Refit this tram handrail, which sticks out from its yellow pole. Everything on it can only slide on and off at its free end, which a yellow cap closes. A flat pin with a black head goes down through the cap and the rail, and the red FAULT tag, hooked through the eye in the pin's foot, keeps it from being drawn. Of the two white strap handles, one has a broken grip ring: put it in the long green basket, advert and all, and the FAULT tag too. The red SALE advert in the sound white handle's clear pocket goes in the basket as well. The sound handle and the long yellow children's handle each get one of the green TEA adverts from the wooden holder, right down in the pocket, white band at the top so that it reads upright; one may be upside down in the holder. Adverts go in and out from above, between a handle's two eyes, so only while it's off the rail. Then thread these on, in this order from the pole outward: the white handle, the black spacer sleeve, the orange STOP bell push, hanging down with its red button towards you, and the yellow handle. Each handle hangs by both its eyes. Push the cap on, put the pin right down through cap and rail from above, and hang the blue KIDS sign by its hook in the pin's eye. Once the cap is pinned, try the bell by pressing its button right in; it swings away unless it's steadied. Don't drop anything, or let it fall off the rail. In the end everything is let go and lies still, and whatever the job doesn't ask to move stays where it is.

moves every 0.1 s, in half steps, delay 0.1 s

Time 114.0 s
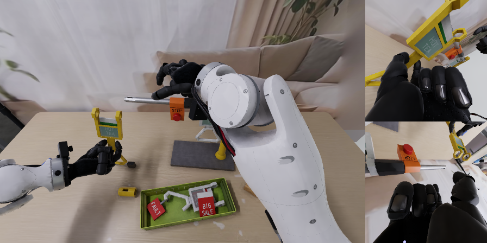C546 R488566343414550508491500400043e560589248 L437614341499530595599512497021e381552233

L505500579497510476490
L510498561498506486490
L507496531499502493490
L499494517
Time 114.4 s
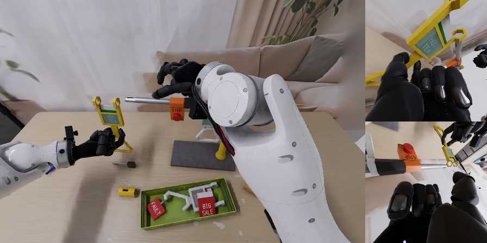C546 R488566343414550508490500400043e560589248 L440615351510532594600499490021e388558243

L494494508
L495494507
L497494506
L497494506
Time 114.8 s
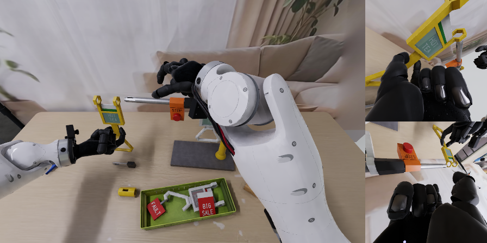C546 R487566343414550508490500400043e560589248 L440615352509532594600499491021e389559244

L498496504
hold
hold
hold
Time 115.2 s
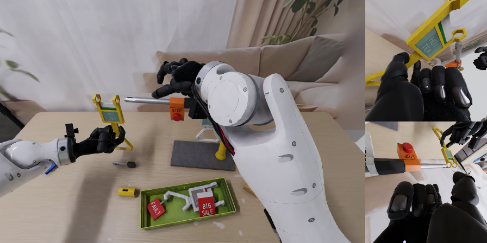C546 R487566343414550508491500400043e560589248 L440614352509531595600499491021e389558244

hold
L516496499503498500490
L530492500
L540498493
L537504493
L541506492
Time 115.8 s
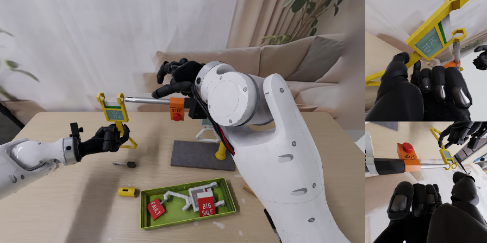C546 R487566343414550508491500400043e560589248 L445612353508529595600499492021e389559244

L547504492
L560502491
L571502492
L564502490
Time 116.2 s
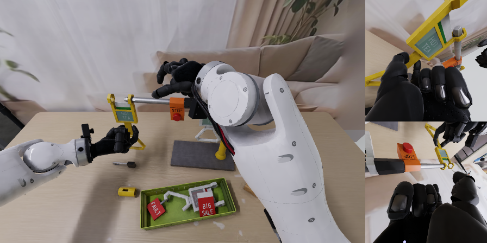C546 R487566343414550508491500400043e560589248 L455613352507530595600499493021e390560245

L554500491
L540500493
L540500493
L526500495
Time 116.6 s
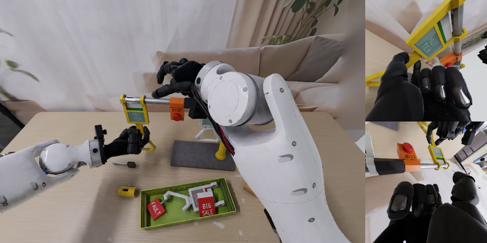C546 R487566343414550508491500400043e560589248 L464613351507530595600499492021e392561246

L513500496
hold
hold
hold
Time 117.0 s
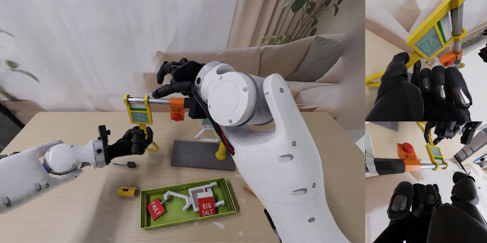C546 R487566343414550508491500400043e560589248 L466613350508530595600499492021e392561246

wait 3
L514500501
L530500500
L548502505509500498490
L555502512517500498490
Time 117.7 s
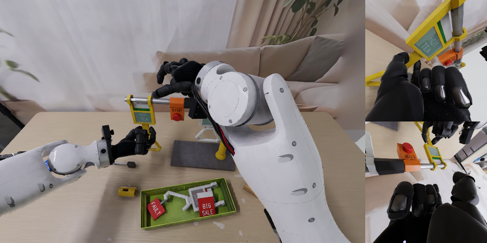C546 R487566343414550508491500400043e560589248 L470613351507528596600500493021e395563248

L555502512519502497490
L549502512517502495490
L541502506510500496490
L537502499
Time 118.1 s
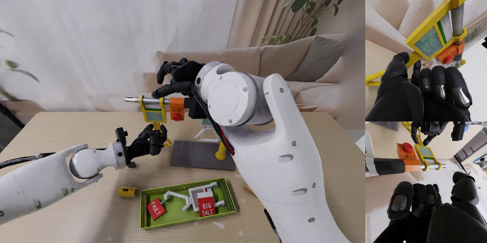C546 R487566343414550508491500400043e560589248 L480613353508517598600498492021e400567250

L520502498
L510502496
L507500496
L506500497
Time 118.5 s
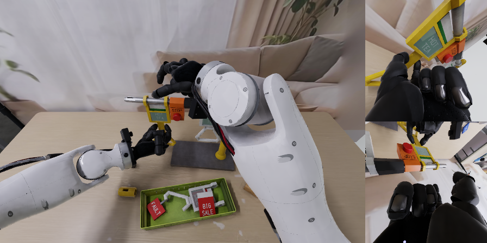C546 R487566343414550508491500400043e560589248 L482613353507517598600498493021e402568251

L506500497
L506502497
L504500496
L504500496
L503500497
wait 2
L503500497500502500522
L503500497500502500522
L502500496500500500515
L493502498
L490500477
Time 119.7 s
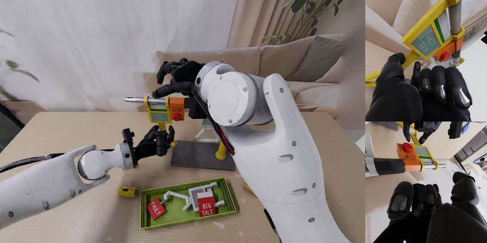C546 R487566343414550508491500400043e560589248 L484612352509516598600497491034e400567250

L486498456e464480481
L477504434488494492500e453478467
L472510425477488483500
L460524439462480473500
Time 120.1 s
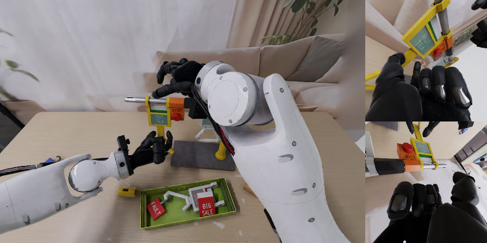C546 R487566343414550508491500400043e560589248 L480612341506523597599491496034e394565245

L455534451453476464500
L451534467452474462500
L452534468452474462500
L455532471452474462500
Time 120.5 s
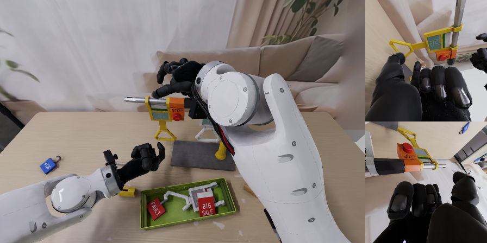C546 R487566343414550508491500400043e560589248 L472618332501554584592466520034e388564237

L453532472452474462500
L452532471452476462505
L452534471452476462505
L452536471452474462500
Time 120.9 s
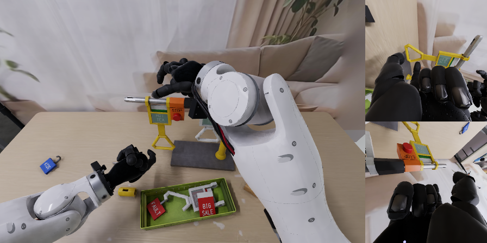C546 R487566343414550508491500400043e560589248 L464624327508579561573454550038e385562231

L452536471452474462500
L450536469451476464500
L450534469451476464500
L452532471452476462500
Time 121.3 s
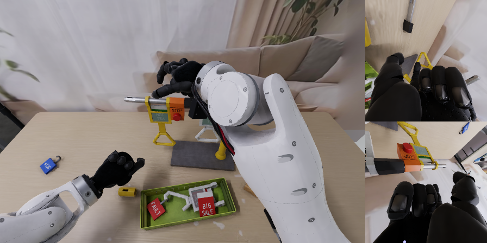C546 R487566343414550508491500400043e560589248 L456631321524591533549459577038e382559226

L452534471452476462500
L450536472452474462505
L447536472451474464505
L452532474455478465500
